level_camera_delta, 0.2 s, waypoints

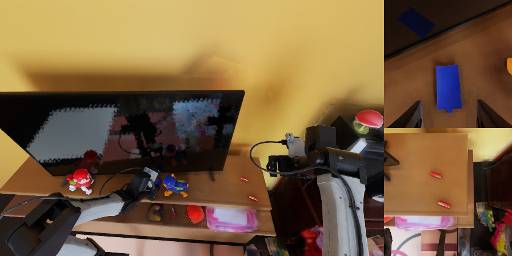R 336 518 320, 2 87 48, 100 0 -3, 98. L -172 797 384, 27 73 63, 92 1 -39, 48. Camera 836, 1 71 70, 100 -2 0

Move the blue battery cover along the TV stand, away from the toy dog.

R500500500 L500501501500499500499
